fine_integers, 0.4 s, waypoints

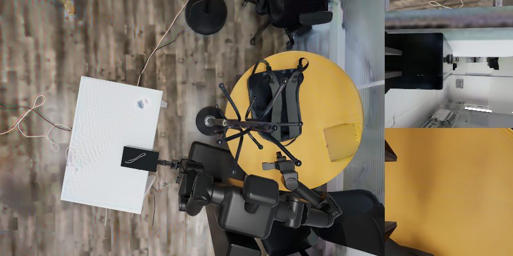R 211 -268 129, 7 -16 -98, 92 40 0, 76. L -20 495 51, -9 100 0, -1 -1 100, 22. Camera 316 385 1746, -3 -3 -100, 26 -97 2
21079,-26778,12905,16456,24984,-1413,7626,-1951,49502,5094,1074,-21717,-21824,2209

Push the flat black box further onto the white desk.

21054,-26792,12894,16456,24957,-1436,7620,-2201,51582,5047,1012,-21758,-21810,2086
